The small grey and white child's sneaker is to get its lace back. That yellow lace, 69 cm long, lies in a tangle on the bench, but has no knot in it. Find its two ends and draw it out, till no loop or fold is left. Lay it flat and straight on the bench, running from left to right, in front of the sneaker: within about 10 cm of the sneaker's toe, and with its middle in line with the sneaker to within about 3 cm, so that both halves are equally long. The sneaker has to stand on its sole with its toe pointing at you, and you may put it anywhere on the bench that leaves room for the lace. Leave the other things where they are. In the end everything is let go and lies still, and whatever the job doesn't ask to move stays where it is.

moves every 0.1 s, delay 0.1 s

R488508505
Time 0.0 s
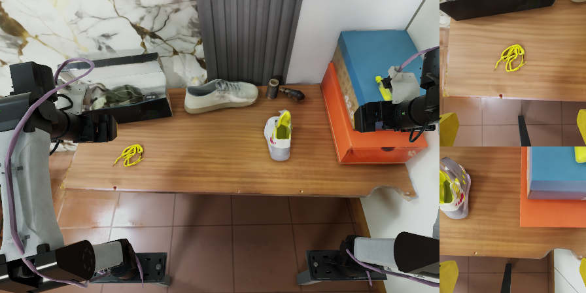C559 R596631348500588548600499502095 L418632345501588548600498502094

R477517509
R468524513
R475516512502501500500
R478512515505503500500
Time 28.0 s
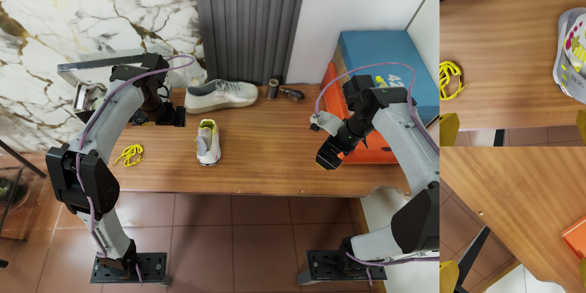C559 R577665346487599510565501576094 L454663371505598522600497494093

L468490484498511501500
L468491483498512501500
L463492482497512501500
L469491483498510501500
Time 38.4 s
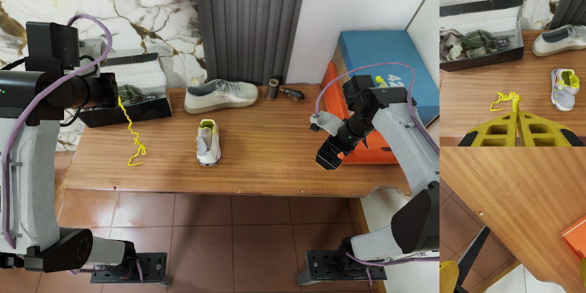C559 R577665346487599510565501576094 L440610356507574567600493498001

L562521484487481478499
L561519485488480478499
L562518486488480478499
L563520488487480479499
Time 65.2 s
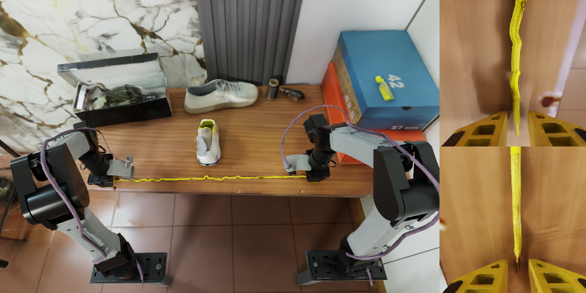C559 R573705345500600500501500600016 L405706343502600496506496400016

R498493500500499500540 L502494501500500499540
R498477499500499501540 L502477500501500499540
R497460499501499501527 L502462498501501499527
R497445501503499501511 L502448497501501500511
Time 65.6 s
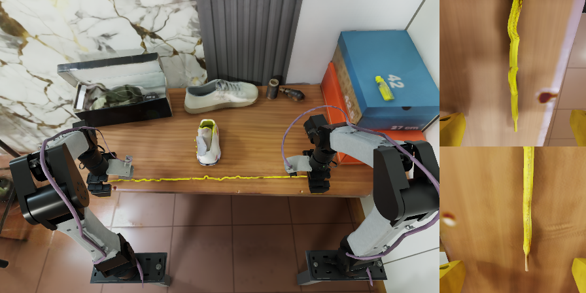C559 R574704343501600496501504600087 L404704343502600495506495400087

R496436500504500502500 L503442495
R497436496503500501500 L505443491
R498439491 L507446486498500498500
R499457491 L507463486497500497500
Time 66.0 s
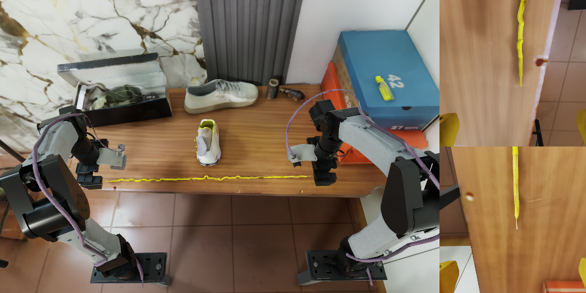C559 R573688345501600500501500600093 L403687345500600499506499400093

R499473492 L507479488497500498500
R499485493 L507492490497501498500
R498488497 L505496494
R497489500503500502500 L504496497
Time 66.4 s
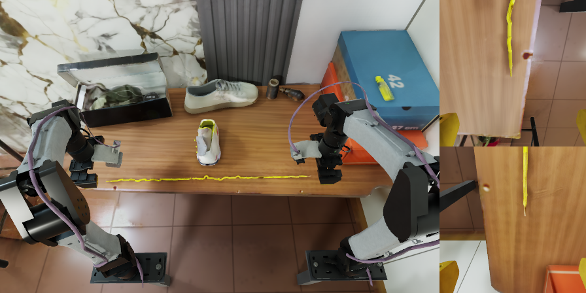C559 R574682343501600497501503600093 L404681342501600496507496400093

R496489502504500502500 L503496499
R496489503504500502500 L503496500
R496491503504500502500 L502496501
R497495502 L502496501
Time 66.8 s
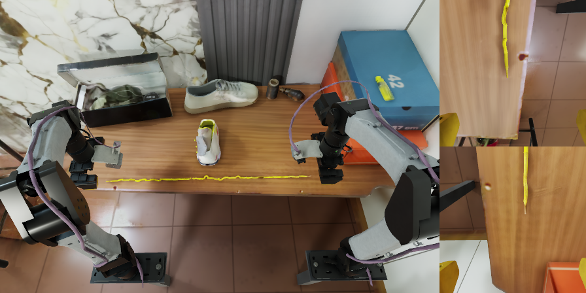C559 R574679342501600499501501600093 L404680341502600495506495400093

R497499500 L501497501
R498501500 L500498502
R498501500 L500500502
hold
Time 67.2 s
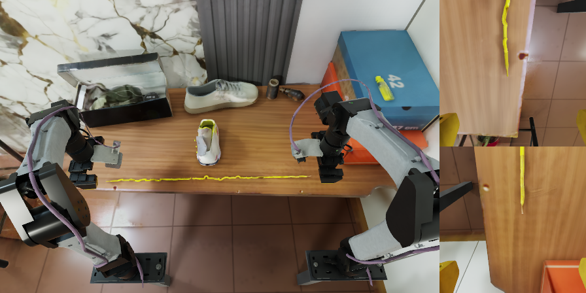C559 R574678343501600500501500600093 L404680341501600496506496400093

hold
hold
hold
hold
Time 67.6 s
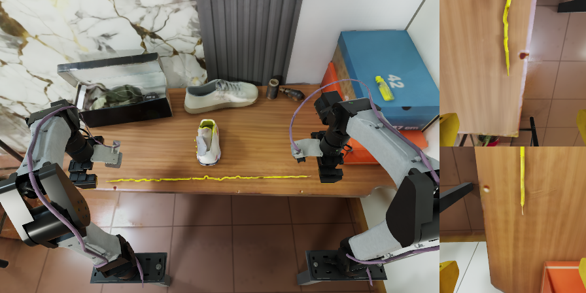C559 R573678343500600500501500600093 L404679341501600496506496400093

hold
hold
hold
hold
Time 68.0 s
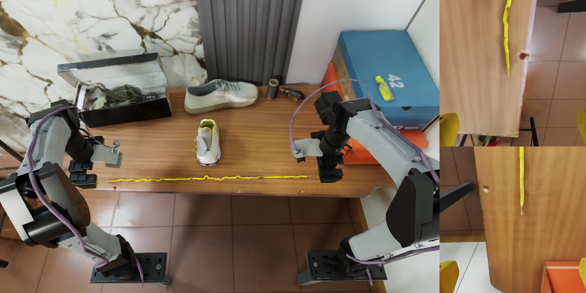C559 R573678343500600500501500600093 L404679341501600496506496400093

hold
hold
hold
hold
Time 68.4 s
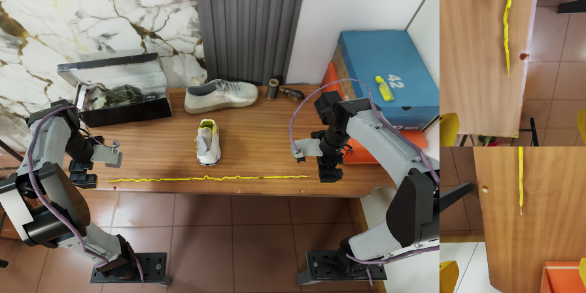C559 R573678343500600500501500600093 L404679341502600496506496400094

hold
hold
hold
hold
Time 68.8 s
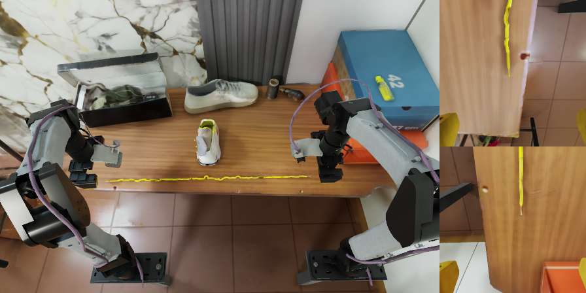C559 R573678343500600500501500600093 L404679342501600496506496400094

done
